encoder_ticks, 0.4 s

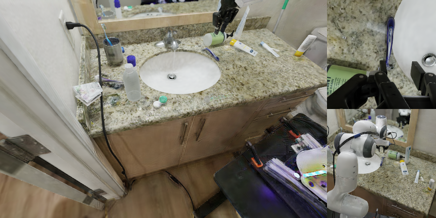R joints -8 21 2 -102 0 126 -8, 654 -69 143, 5 0 -100, -2 100 0, 38. Camera 144 570 509, 51 -34 -79, -52 -86 3
1962,2288,2066,886,2046,3487,1952,38

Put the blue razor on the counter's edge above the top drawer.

1957,2325,2072,917,2053,3512,1911,38
